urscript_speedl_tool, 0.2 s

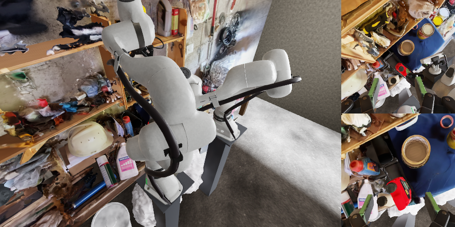R -67 691 892, -39 83 39, 88 22 41, 86. L -153 396 858, -4 88 47, 100 0 9, 60. Camera 976, 0 66 75, 100 0 0

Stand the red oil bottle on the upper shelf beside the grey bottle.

speedl(in_tool([-0.196, -0.036, 0.133, 0.07, 0.14, -0.95]), a=5) # right
rq_move(0) # right
speedl(in_tool([0.000, 0.000, 0.000, 0.00, 0.00, 0.00]), a=5) # left
rq_move(75) # left
